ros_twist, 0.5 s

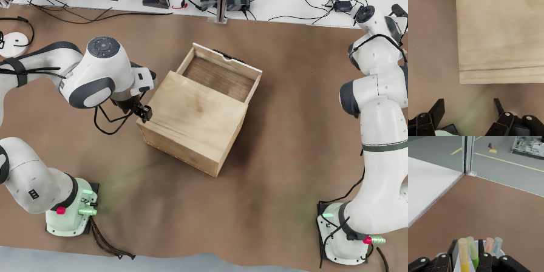R 799 -800 139, 23 -77 -60, -92 -38 13, 32. L 244 262 294, 0 0 -100, -37 -93 0, 70. Camera -174 1 1164, 39 3 -92, 9 -100 1

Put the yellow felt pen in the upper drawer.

right_twist: {linear: {x: 0.000, y: 0.000, z: 0.000}, angular: {x: 0.00, y: 0.00, z: 0.00}}
right_gripper: {position: 0.032}
left_twist: {linear: {x: 0.000, y: 0.000, z: 0.000}, angular: {x: 0.00, y: 0.00, z: 0.00}}
left_gripper: {position: 0.070}
